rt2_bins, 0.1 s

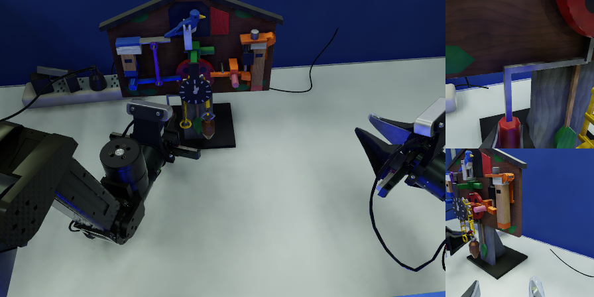R 375 -239 187, 77 63 9, 63 -78 0, 34. L 535 74 86, 94 -35 2, -35 -94 0, 15. Camera -43 22 618, 68 -6 -73, -9 -100 0

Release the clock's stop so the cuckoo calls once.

0 128 128 128 128 128 128 156 128 128 128 128 128 128 233
